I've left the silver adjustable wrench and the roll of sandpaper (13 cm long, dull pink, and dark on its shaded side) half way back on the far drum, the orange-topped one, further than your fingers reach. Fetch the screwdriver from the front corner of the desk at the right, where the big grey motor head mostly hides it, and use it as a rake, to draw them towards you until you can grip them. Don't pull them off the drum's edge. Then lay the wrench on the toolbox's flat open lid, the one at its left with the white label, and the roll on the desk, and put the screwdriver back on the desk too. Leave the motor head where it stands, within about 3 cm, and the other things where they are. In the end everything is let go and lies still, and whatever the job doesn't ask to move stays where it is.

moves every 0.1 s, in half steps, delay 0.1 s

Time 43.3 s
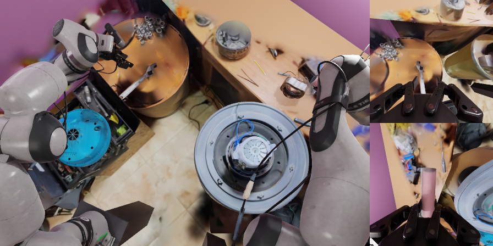C576 R605709330490596527445517418037e546633212 L417758386539592510555486417059e392638276

R587564470485484469490 L481602510498490524500
R575584475489490478490 L481600510498490524500
R551600482495496488490 L481588510497490521500
R527602492 L484576512497492519500
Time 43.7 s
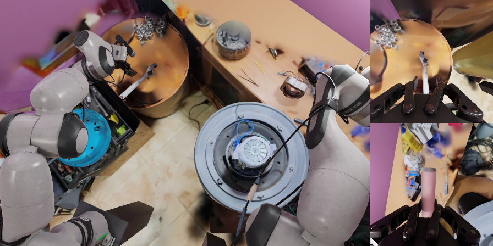C576 R623724324507598517458519411037e549641215 L413780386522597510562494422059e398651280

R508584498 L485558510498494515500
R504568497 L486548508498496512500
R503542499 L489532508500496509500
R501530498 L492522507499496506500
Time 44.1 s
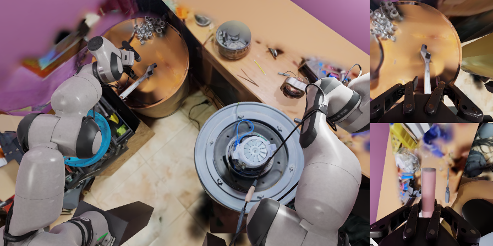C576 R625741324509598517458519411037e550648217 L411792387513599509565498424059e402662281

R501514498 L495510504
R502504496 L495502504
L494498503
L495500502
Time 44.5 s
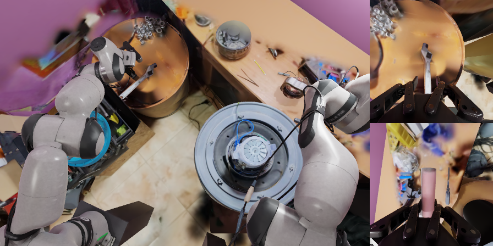C576 R625743324509598517458519411037e551650218 L411794388511599509566499425059e402665282

R500502496 L496500503
R500502496 L496500503
hold
hold
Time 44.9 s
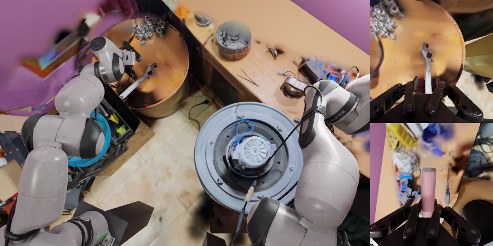C576 R625744324508598517458519411037e551650218 L411794388511599508566499425059e402665282

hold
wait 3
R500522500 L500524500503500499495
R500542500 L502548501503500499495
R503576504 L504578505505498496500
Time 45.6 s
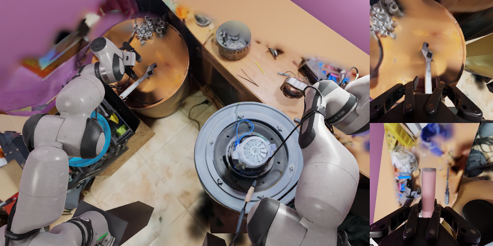C576 R625746323508598517458518411037e551651218 L410797388510599509566500425055e402668282

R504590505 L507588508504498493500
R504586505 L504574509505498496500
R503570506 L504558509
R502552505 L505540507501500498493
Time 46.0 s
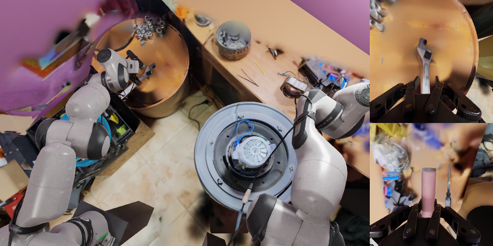C576 R625764323508598516458518411037e553661219 L411814388512599511567500426054e400683282

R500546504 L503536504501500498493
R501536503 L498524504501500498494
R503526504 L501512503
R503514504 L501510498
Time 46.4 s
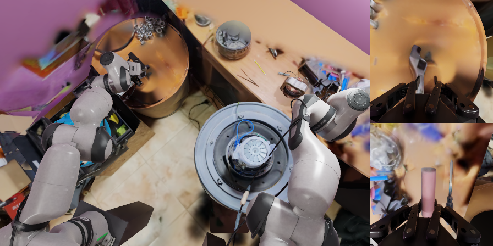C576 R625773323508598517458519411037e553668220 L411819389513598512567500426046e398691281

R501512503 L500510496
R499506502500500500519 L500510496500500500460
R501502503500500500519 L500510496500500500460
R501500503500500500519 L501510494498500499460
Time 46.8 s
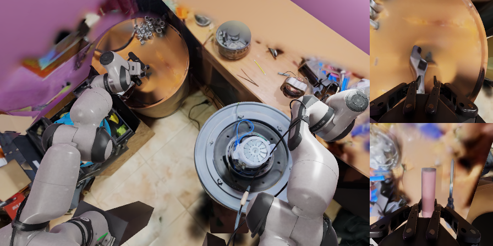C576 R625775323508598517458519411041e554670220 L411819390513598512567501426038e398692281

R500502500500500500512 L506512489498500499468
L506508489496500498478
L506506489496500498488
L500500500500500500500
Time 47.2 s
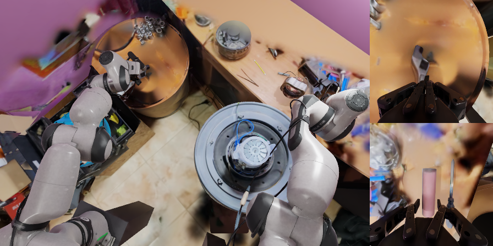C576 R625775323508598517458519411056e554671220 L410819390512598512567501426001e398692281

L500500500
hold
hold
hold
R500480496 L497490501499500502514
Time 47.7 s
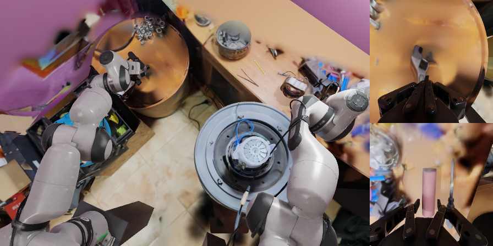C576 R625775323508598517458519411056e554670220 L410819390512599512567500426000e398691281

R498458492 L496478500498498504506
R495424493 L485464494494496506519
R496406495 L477456492494496506511
R497408496 L469464490494498506531
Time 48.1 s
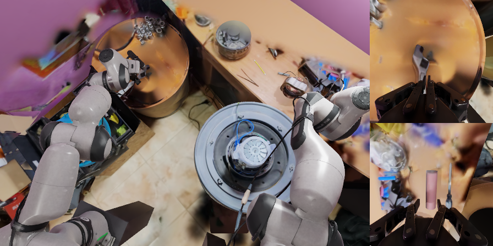C576 R625763323509598518458520411056e553661219 L409815389510599510569500427014e399687281

R499416497 L465474490494498506521
R500434500 L469482490495498504529
R500444500 L476480494497498505522
R501464498 L482484495498498504518
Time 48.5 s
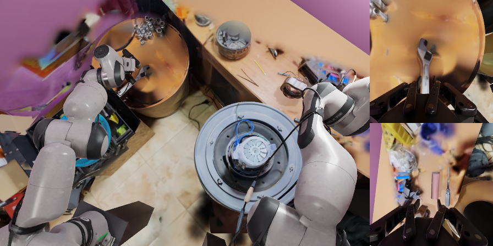C576 R625747323508598518458519411056e551651218 L403810387506600506570500428043e399681282

R501476498 L489486496499498502508
R501490498 L493490501500500500505
L495492502
L498494504
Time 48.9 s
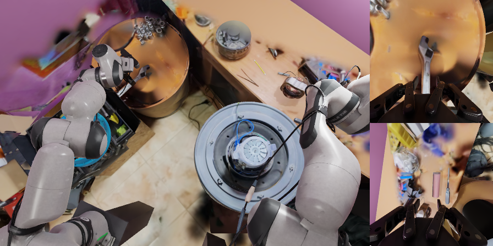C576 R625742324508598518458519411056e551649217 L401809386505600505570500429057e399679283

L498494504
L498494504
L498494504
L499496502
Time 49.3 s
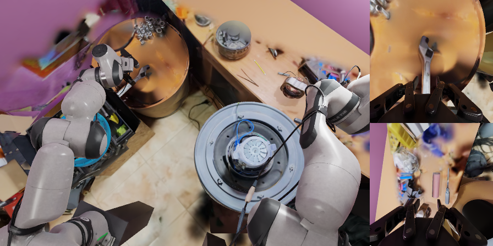C576 R625742323508598517458519411056e551649217 L401809386505600505570500429057e399678283

hold
hold
hold
hold
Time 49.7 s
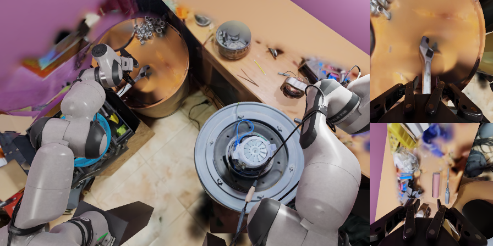C576 R625742323508598517458519411056e551649217 L401808386505600505570500429057e399679282

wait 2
L499524502500504500500
L496550503500508500500
L497562505500504500491
L496552507500502500491
L501526507500500500493
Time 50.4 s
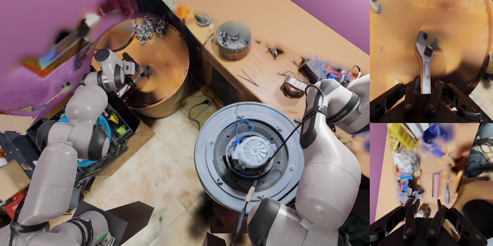C576 R625742323508598517458519411056e551649217 L400818386505600505567500426051e397688282

L501514503
L500506500499500502460
L499502502499500502460
L499500502500500500460
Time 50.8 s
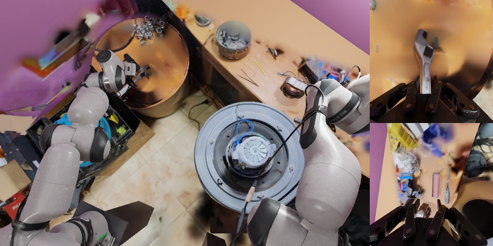C576 R625742323508598517458519411056e551649217 L400821386505600505567501426042e396693281

L499502497498500499464
L499504497498500499467
L499504497498500499467
L499504497500500500467
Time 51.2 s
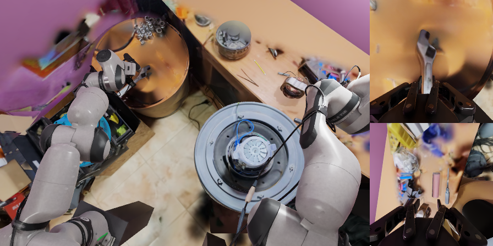C576 R625742323508598517458519411056e551649217 L400820387505600505568500426034e396694281

L499504497
L499504497
L499504497
L498502499
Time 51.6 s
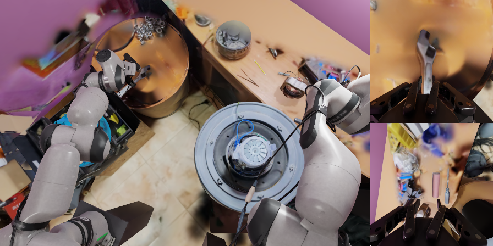C576 R625742323508598517458519411056e551649217 L400820387505600505568500426034e396693281

L498502499
L499504497
L499502497
L498502499
L499502497
L499502497
L498502499
L498502499
L498502499
L498502499
L498502499
L498502499
L498502499
L513488501
L529474502
L561458506
L579446518
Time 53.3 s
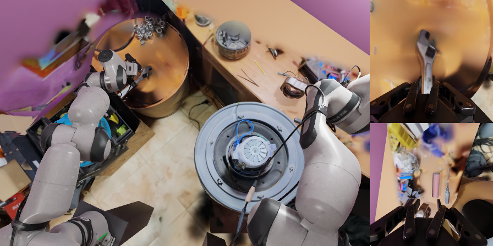C576 R625742323508598517458519411056e551649217 L404819386505600505567500426034e398691281

L582426518
L575410514
L543374510
L517358502
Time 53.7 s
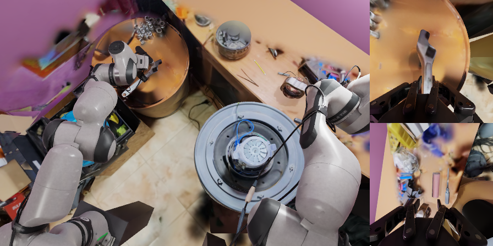C576 R625742323508598517458519411056e551649217 L421805388506600505567500426034e405681281

L497354494
L500358491
L481374473499494502490
L455384457499488502490
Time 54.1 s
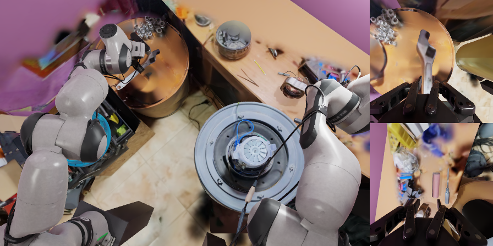C576 R625742323508598517458519411056e551649217 L422776387505600505568500427034e407655278

L419428432500476500490
L406460423503468499490
L398492416503470499490
L399492422503472499490
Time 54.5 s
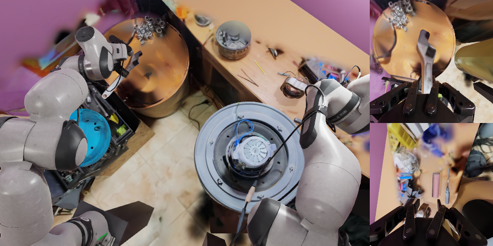C576 R625742323508598517458519411056e551649217 L404765372504600504580500440034e404633271

L403486424503470499490
L401486423503470499490
L401490423503470499490
L400490424503470499490
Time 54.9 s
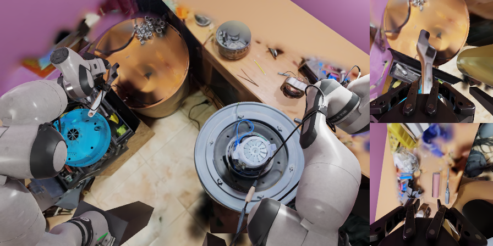C576 R625742323508598517458519411056e551649217 L383765355502600505592500460034e398622265

L402488425503472499490
L403490424503472499490
L400490424503472499490
L399492426503472499490
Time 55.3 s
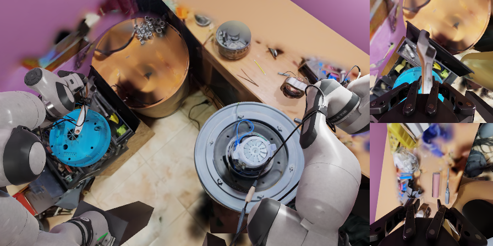C576 R625742323508598517458519411056e551649217 L361766337501600506598500481034e390616260

L401490427503470499490
L401490427503470499490
L399492426502472501490
L399492426503472499490
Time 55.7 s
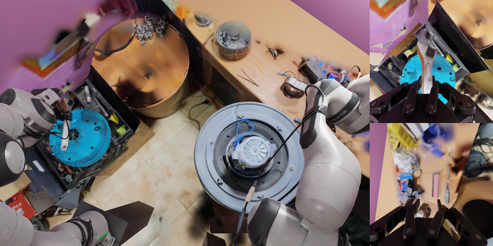C576 R625742323508598517458519411056e551649217 L339766320500600506600500504034e381612256

L398492428504472500490
L398492428504472500490
L398492428502472501490
L400494429503472499490
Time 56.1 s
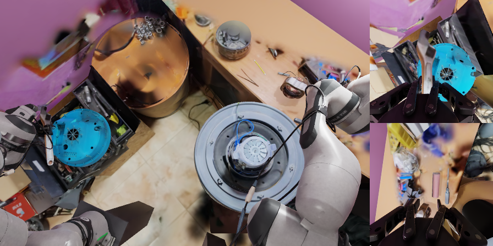C576 R625742323508598517458519411056e551649217 L317767302498600506597501525034e372611253

L397494430503470499490
L396496427503470499490
L396504431502470501490
L400514433503468499490
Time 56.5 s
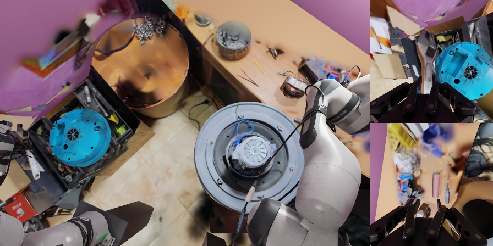C576 R625742323508598517458519411056e551649217 L296767284496600505588501547034e362612251

L417546447503476499490
L433572463503486499490
L462578490502494501490
L477568504
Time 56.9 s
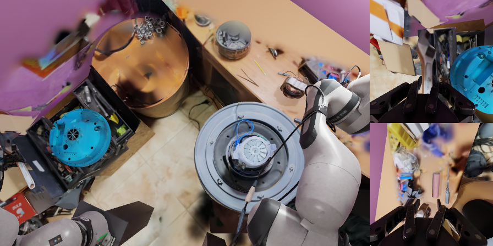C576 R625742323508598517458519411056e551649217 L281779272497600504580500559034e349620253

L490538515
L491524509
L490506506
L491496509
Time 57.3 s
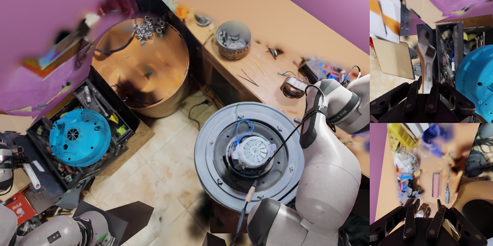C576 R625742323508598517458519411056e551649217 L280789272497600504580500560034e343629256

L492490510
L493490508
L495492504
L497496501
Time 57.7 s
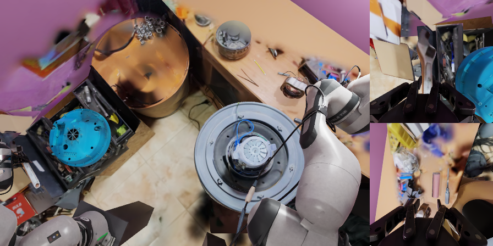C576 R625742323508598517458519411056e551649217 L279788273496600505580500560034e342629256

hold
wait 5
L500528500
L500556500
L497582501
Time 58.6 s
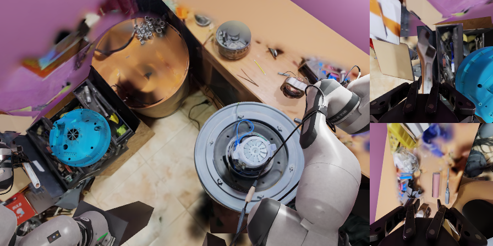C576 R625742323508598517458519411056e551649217 L279791273497600505580500560034e341630256

L494586503
L494564506
L495548504
L496534503
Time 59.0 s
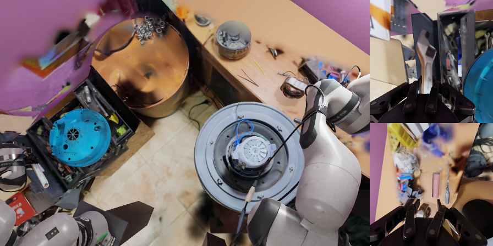C576 R625742323508598517458519411056e551649217 L279806272496600505580500560034e334643258

L499532502
L497520501
L497508501
hold
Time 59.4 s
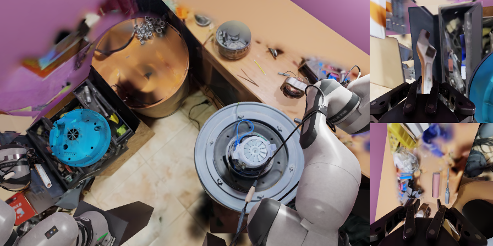C576 R625742323508598517458519411056e551649217 L279811273496600505580500560034e332647258

hold
hold
L502500501502500501517
L502498501502500501517
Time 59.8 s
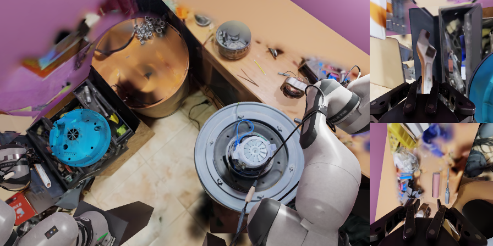C576 R625742323508598517458519411056e551649217 L279811273496600505580500560034e332647258

L500496500500500500517
L503498499498500499509
L504480497
L504460497
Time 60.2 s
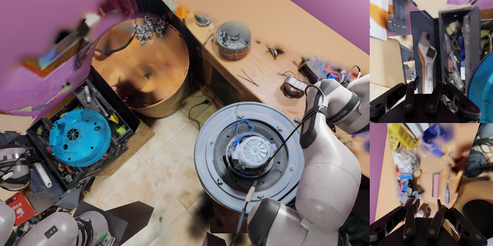C576 R625742323508598517458519411056e551649217 L278809273495600506580500560051e332645257

L505424498
L506406497
L508402498499500497507
L509410496499500497507
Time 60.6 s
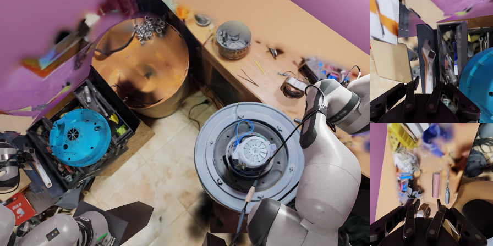C576 R625742323508598517458519411056e551649217 L278793273495600506580500560052e339633256

L506432494498500499507
L505444496
L504466497
L504476497
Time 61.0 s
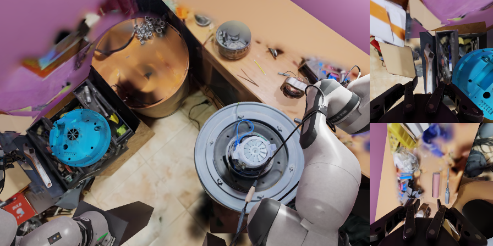C576 R625742323508598517458519411056e551649217 L278778273495600507580500560060e347621252

L503492495
hold
L503504499
L501504498
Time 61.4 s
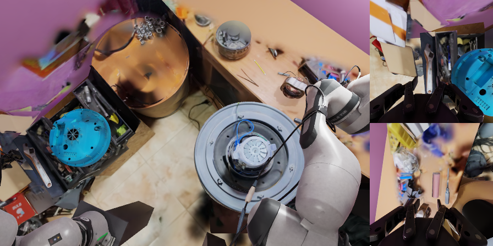C576 R625742323508598517458519411056e551649217 L279775273495600506580500560060e349619251

hold
hold
hold
hold
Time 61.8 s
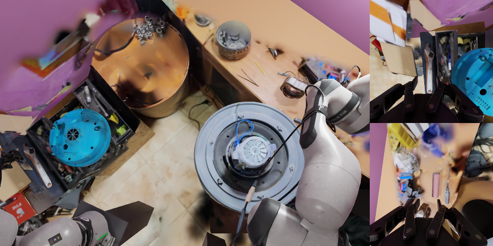C576 R625742323508598517458519411056e551649217 L279776273496600506580500560060e349619252

hold
hold
hold
hold
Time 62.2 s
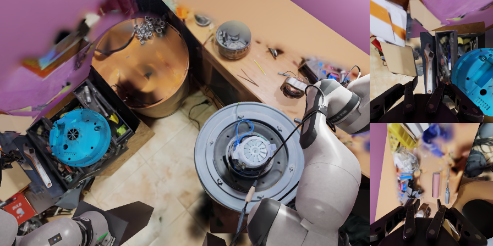C576 R625742323508598517458519411056e551649217 L279776273496600506580500560060e349619252

hold
hold
hold
hold
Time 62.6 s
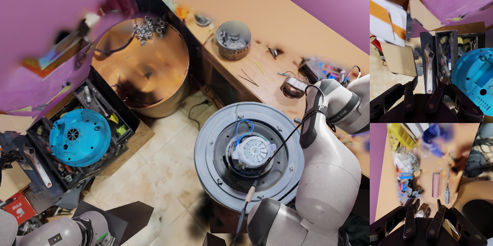C576 R625742323508598517458519411056e551649217 L279776273496600506580500560060e349619252

hold
hold
hold
hold
